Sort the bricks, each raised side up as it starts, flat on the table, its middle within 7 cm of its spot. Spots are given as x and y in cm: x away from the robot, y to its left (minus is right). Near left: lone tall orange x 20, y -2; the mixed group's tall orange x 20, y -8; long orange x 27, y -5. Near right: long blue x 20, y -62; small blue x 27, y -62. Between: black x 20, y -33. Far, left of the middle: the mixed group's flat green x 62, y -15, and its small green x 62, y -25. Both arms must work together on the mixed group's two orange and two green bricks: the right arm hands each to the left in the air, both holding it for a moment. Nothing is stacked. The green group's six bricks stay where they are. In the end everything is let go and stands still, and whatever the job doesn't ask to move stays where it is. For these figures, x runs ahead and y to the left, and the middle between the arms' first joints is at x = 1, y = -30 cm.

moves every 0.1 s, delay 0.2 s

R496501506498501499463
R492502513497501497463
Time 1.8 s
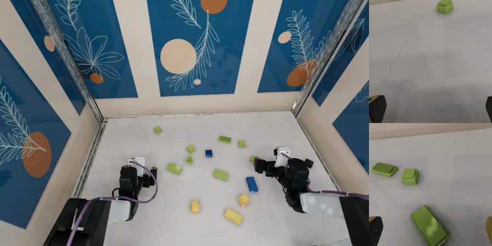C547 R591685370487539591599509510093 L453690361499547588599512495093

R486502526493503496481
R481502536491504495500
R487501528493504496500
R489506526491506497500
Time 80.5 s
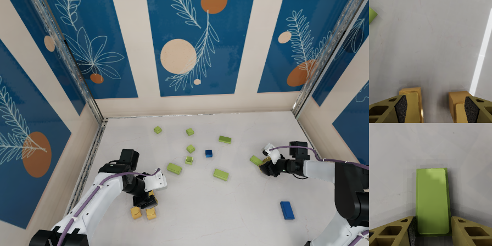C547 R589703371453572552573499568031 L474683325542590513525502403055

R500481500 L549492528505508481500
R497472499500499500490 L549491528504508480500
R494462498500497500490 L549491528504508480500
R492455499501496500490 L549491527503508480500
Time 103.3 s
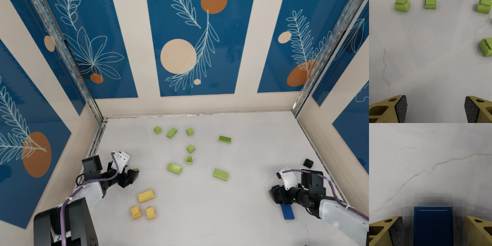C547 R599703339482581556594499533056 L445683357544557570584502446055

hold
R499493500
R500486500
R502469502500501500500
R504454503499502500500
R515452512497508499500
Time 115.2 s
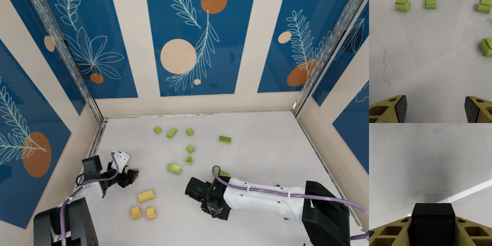C547 R529697315508598519592500462031 L445683357544557570584502446055

R505508501
R505508501
R505509501
R505509501
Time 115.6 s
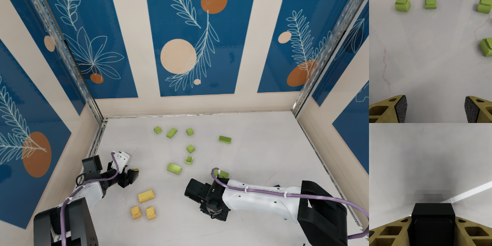C547 R528700316507598519592501462031 L445683357544557570584502446055

R505508501
R505505501
R505503501
R506501501
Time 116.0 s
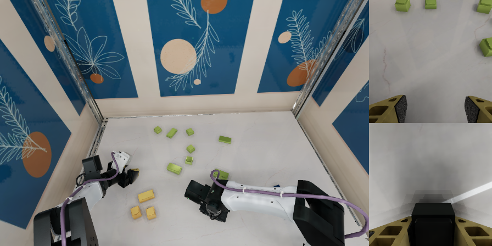C547 R528703316507598519592501462031 L445683357544557570584502446055

R506501500500501497490
R507501500500501497490
R507501500500501497490
R507501500500500497490
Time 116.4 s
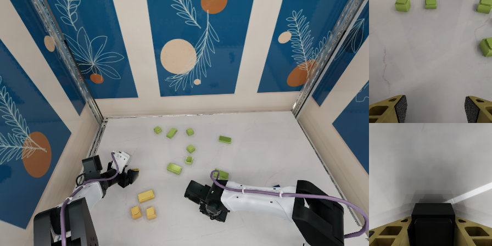C547 R528703316506598520592502461031 L445683357544557570584502446055

R506500500500500497490
R505500500
R505500499
R504500499
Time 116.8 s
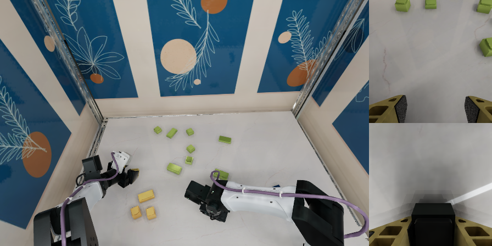C547 R528703316507598520592501461031 L445683357544557570584502446055

R504499499
R503499499
hold
hold
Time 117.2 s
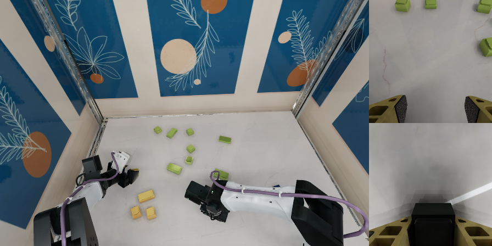C547 R529703316509598520592500461031 L445683357544557570584502446055

hold
hold
hold
R499499500500500500526
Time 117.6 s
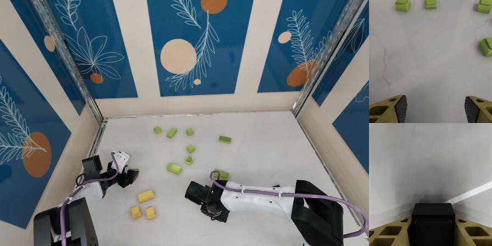C547 R530703316510598520592499461031 L445683357544557570584502446055

R498499500500500500526
R498499501500500501523
R498499501
R498499501
R498499500
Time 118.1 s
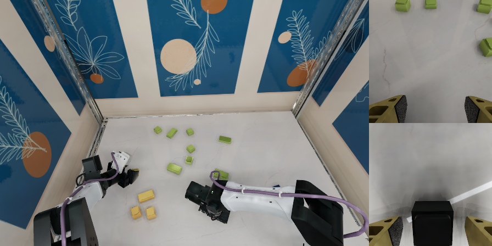C547 R530703316510598519592498461056 L445683357544557570584502446055

R498493501
R498486501
R498471500
R497456500
R497450500
R500449499
R504462498
